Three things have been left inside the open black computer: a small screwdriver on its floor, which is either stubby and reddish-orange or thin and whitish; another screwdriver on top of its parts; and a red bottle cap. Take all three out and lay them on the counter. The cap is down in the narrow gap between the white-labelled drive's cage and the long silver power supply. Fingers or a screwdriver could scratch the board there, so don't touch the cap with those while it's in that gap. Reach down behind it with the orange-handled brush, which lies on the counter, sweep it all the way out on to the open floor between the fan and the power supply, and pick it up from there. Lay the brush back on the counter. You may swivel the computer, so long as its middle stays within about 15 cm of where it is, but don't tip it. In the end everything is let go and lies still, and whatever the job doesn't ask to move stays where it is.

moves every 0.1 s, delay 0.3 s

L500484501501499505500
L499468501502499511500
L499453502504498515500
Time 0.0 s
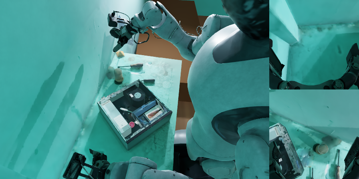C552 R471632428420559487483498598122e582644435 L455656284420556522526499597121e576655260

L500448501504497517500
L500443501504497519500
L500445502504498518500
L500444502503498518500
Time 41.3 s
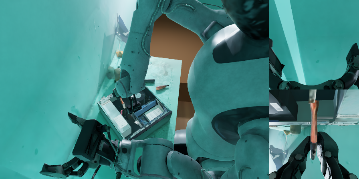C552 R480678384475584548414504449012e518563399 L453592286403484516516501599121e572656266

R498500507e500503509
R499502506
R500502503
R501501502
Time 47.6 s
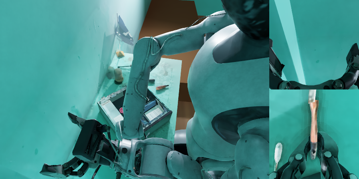C552 R501710296509592463402502481014e516609384 L453592286403484516516501599121e572656266

hold
hold
hold
hold
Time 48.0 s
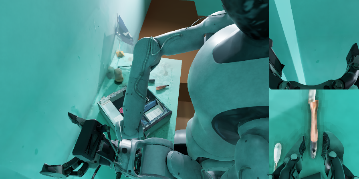C552 R501710296509592463402502481030e516609385 L453592286403484516516501599121e572656266

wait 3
R499488501500503500500
R499475502500505500500
R496461508501510501519
R494454515501515501519
R492455525501517500513e498482539
R490459534502517500500e501485543
R490469535501516500500
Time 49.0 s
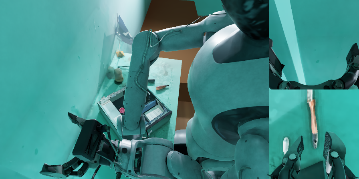C552 R501697299503593464400502495047e515604392 L453592286403484516516501599121e572656266

R491477534500514500500
R492483533501513500500
R491486534502513500500
R491487535501512500500
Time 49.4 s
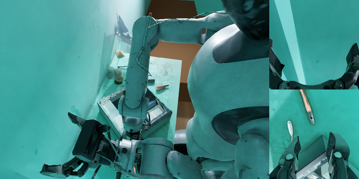C552 R497685312496594465402502518049e515598405 L453592286403484516516501599121e572656266

R491489535501512500500e512499531
R491491536501513500500e513502530
R492494535501513499500
R493496536501513499500
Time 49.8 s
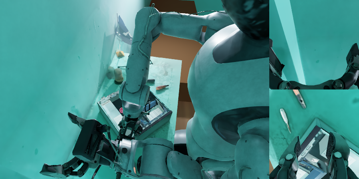C552 R494680325490595469406501535049e519595417 L453592286403484516516501599121e572656266

R491497536501513499500
R491498537501513499500
R491498537501513500500
R492501537501513499500e518505523
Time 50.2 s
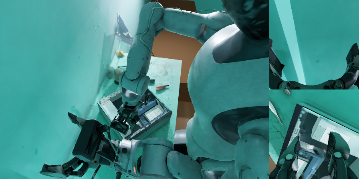C552 R491678339486595472414502551049e524595427 L453592286403484516516501599121e572656266

R493504538501513499500e519507522
R493505536501513499500
R494508535501513499500
R494510533501513499500
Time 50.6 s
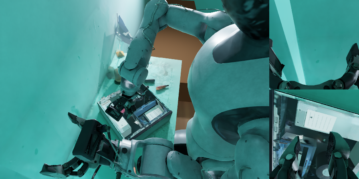C552 R488678353482596477425502566049e530596436 L453592286403484516516501599121e572656266

R496511530501511498500
R496508522500508499500
R497509516500507499500
R499511513501507499500
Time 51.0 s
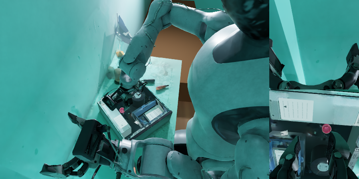C552 R485681366479596481437502578049e536597441 L453592286403484516516501599121e572656266

R499511511501506499500
R499509509500504499500e505508503
R499507508500503499500e505508503
R500505507500503499500
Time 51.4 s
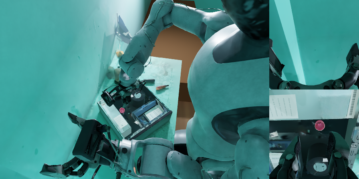C552 R484685371478596484444502583049e538598443 L453592286403484516516501599121e572656266

R500505506500503500500
R499505506500503500500
R499505505500503500500
R499504505
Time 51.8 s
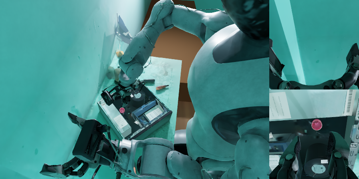C552 R484687373478596484447502585049e539601444 L453592286403484516516501599121e572656266

R501502503
R501501502
hold
hold
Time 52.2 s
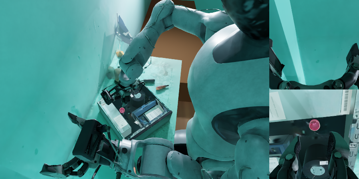C552 R483688374478596485449502586049e540601444 L453592286403484516516501599121e572656266

R501510501
R501520500
R502528500
R502527499
R502521499
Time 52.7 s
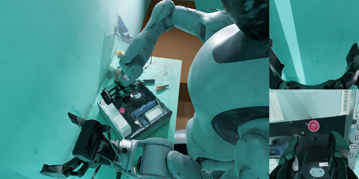C552 R483692375477596485450502586049e540603444 L453592286403484516516501599121e572656266

R501517499
R500514499
R501513500
R501510500
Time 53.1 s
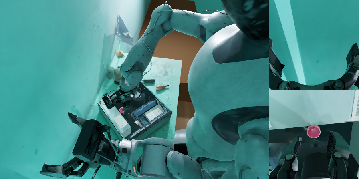C552 R483700374478596485450502586049e539606442 L453592286403484516516501599121e572656266

R501509500
R500507500
R500507500
R500507499
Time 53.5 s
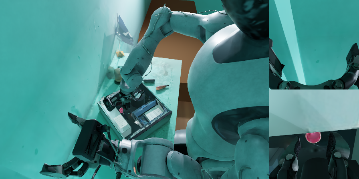C552 R483704375478596485450502586049e538608441 L453592286403484516516501599121e572656266

R501507499
R501505499
R500502500e502505499
hold
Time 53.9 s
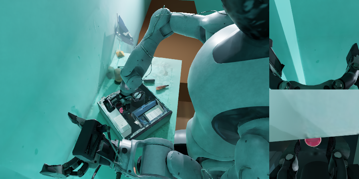C552 R483707374478596485450502586049e538609440 L453592286403484516516501599121e572656266

hold
hold
hold
R500500501500500500460
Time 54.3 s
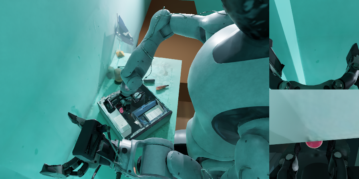C552 R483708374478596485449502586049e539611440 L453592286403484516516501599121e572656266

R500500500500500500460
R500500500500500500463
R500500500500500500472
R500500500500500500472
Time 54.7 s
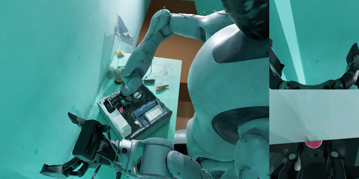C552 R483708374478596485449502586029e539611440 L453592286403484516516501599121e572656266

R500500500500500500472
R500491500
R500483500
R498469499
R498460499
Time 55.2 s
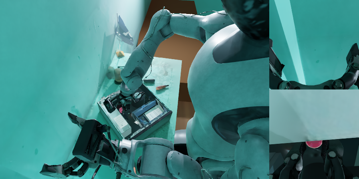C552 R484707375479597485449502586029e539610441 L453592286403484516516501599121e572656266

R496456499
R496456500
R497473500
R497490500e502501502
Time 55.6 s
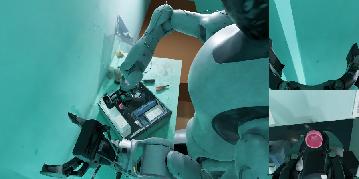C552 R484693374479597485449502586029e540605443 L453592286403484516516501599121e572656266

Re502505500
hold
hold
hold
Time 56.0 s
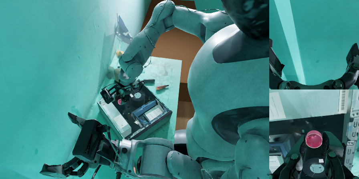C552 R483687375478596485450502586029e541602445 L453592286403484516516501599121e572656266

hold
R507497513
R514495526
R510496523
R509497524
R513496528
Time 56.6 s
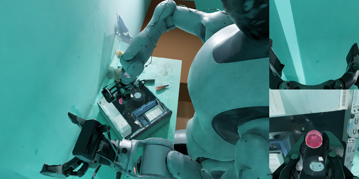C552 R486686379478596485449502586029e545602447 L453592286403484516516501599121e572656266

R516496536
R509497522
R509497523
R513497527
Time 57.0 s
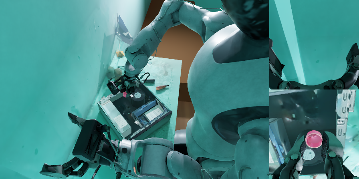C552 R491684389478596484449502586029e554599453 L453592286403484516516501599121e572656266

R516498536
R509498523
R509499523
R513499527
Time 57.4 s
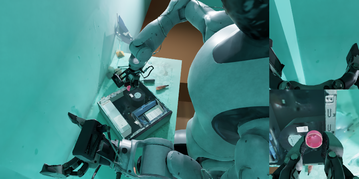C552 R496684399478596484448502586029e565597458 L453592286403484516516501599121e572656266

R516500536
R510500523
R510501523
R513502527
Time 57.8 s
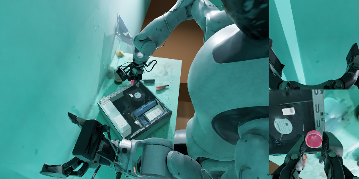C552 R501683409478596484448502586029e575595460 L453592286403484516516501599121e572656266

R517503536
R511502524
R511505524
R513507528
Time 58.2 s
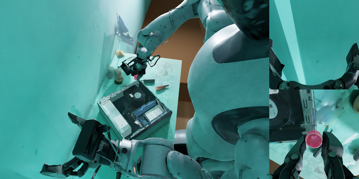C552 R506684419478596484448502586029e585593461 L453592286403484516516501599121e572656266

R518509536
R512506523
R511509522
R512513526
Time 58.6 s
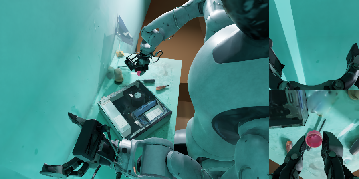C552 R511686429478596484448502586029e593592461 L453592286403484516516501599121e572656266

R517517534
R516522530e503493500
R514527526e496495501
R515529522
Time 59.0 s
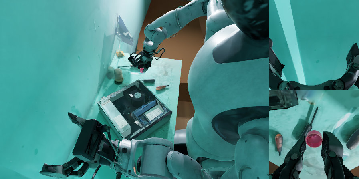C552 R515690439477596484449502586029e597591460 L453592286403484516516501599121e572656266

R510518513
R506516507
R502517505
R504519505
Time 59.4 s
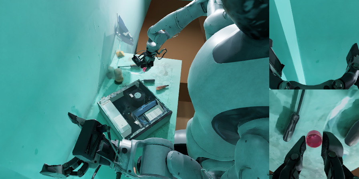C552 R520699447478596485450502586029e597590460 L453592286403484516516501599121e572656266

R503515504
R503512503
R502510502
R502509501
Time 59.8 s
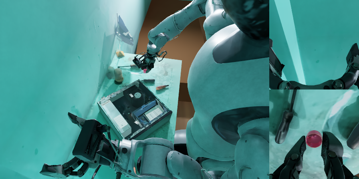C552 R520705449478596485450502586029e594591460 L453592286403484516516501599121e572656266

R501508501
R501507501
R500507501
R501507500
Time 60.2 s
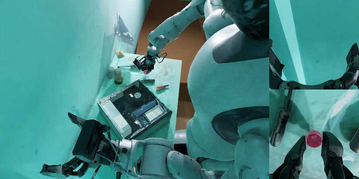C552 R521708450478596485450502586029e593592461 L453592286403484516516501599121e572656266

R501505500500499500520
R501503500500499500520
R500501501500500499517
R500501500
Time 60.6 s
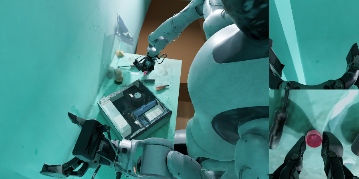C552 R521710450478596485449502586030e591593461 L453592286403484516516501599121e572656266

hold
hold
hold
hold
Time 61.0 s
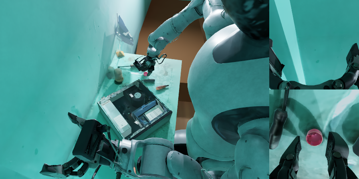C552 R521710450479596484449503586047e591593461 L453592286403484516516501599121e572656266

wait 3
R501490500
R501480500
R498466500500500501531
R498457501500500501531
R497450501500500502532
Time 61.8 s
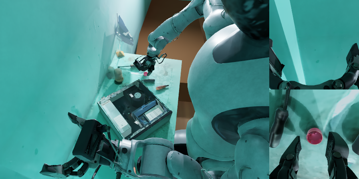C552 R522707450479597485449503586047e594591460 L453592286403484516516501599121e572656266

R497448501500500502517
R497451501500500502509
R497455502
R498474502
